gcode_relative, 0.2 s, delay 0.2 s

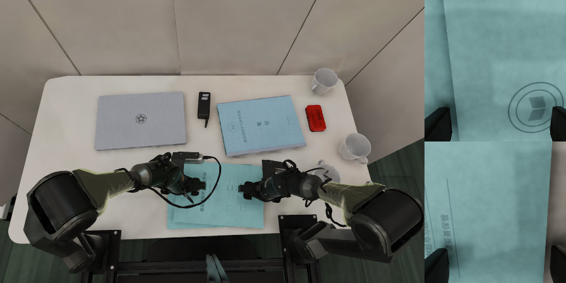R 149 -195 22, 3 15 -99, -11 -98 -16, 67. L 171 43 27, -1 -16 -99, -10 -98 16, 68. Camera -8 1 864, 38 -6 -92, -4 -100 5

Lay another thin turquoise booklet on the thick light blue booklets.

T1 G91 G1 X0.1 Y0.1 Z0.1 A0.0 B0.0 C0.0 S66.4
T2 G91 G1 X0.7 Y0.5 Z0.3 A0.2 B0.0 C0.2 S67.4
